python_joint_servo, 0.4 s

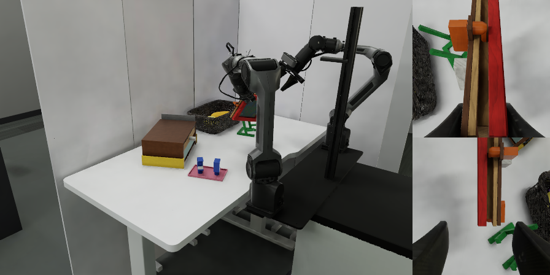R joints 24 56 -56 14 59 -60, 216 -167 291, 45 44 -78, 89 -25 38, 50. L joints -36 92 -78 -32 48 95, 283 -25 251, 13 -67 -73, -89 25 -38, 26. Camera -441 1112 636, 59 -71 -38, -77 -64 1
right.servo_j([0.423, 0.973, -0.986, 0.246, 1.026, -1.043])
right.gripper.move(0.050)
left.servo_j([-0.633, 1.613, -1.361, -0.558, 0.845, 1.660])
left.gripper.move(0.026)

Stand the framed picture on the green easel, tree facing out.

right.servo_j([0.423, 0.973, -0.993, 0.257, 1.027, -1.046])
left.servo_j([-0.634, 1.620, -1.357, -0.539, 0.858, 1.655])
left.gripper.move(0.000)
